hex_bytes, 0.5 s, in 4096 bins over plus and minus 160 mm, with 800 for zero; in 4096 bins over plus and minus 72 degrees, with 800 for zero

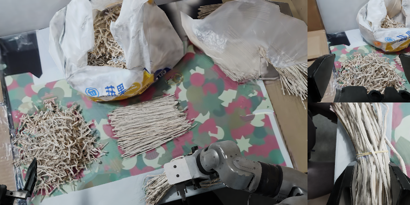R 62 967 84, -44 89 -15, -30 2 96, 32. L -281 806 99, 17 28 95, 99 -6 -16, 81. Camera 989, 0 97 26, 100 0 0

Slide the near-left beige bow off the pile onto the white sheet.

8047FC7B97F97FF7F427855590382984265F803384
